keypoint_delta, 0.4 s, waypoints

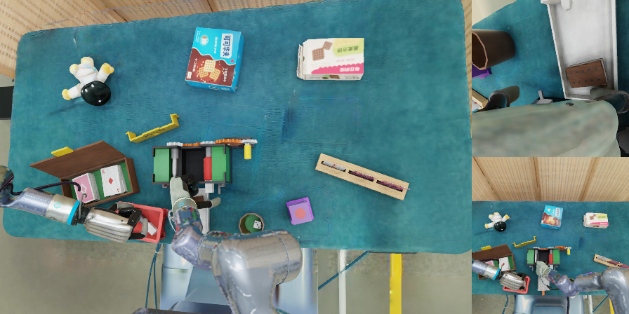R -251 852 -20, 52 86 -5, -83 52 20, 95, tips -10 81 136, -17 164 137, -25 92 89, -46 87 89, -60 89 72. L -415 777 -63, 0 99 11, 72 7 -69, 42, tips 27 93 116, 48 137 134, 43 85 81, 56 87 66, 71 88 55. Camera 906, -19 98 10, 98 19 0

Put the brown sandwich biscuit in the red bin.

R498500470505497498494504499t500501500i500499500m500500500 L500500500505500496496499505t500500500i500499500
